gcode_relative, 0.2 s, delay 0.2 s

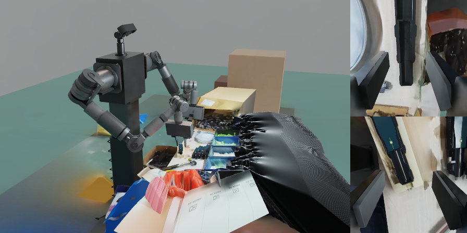R 385 -26 77, 3 24 -97, 100 -3 3, 42. L 347 289 61, -7 0 -100, -100 -4 7, 32. Camera 942 -1679 889, -32 88 -34, 94 34 0

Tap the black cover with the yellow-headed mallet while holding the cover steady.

T1 G91 G1 X5.9 Y-58.5 Z-6.8 A0.6 B-0.3 C-14.4 S41.7
T2 G91 G1 X0.0 Y0.0 Z0.0 A0.0 B0.0 C0.0 S32.3
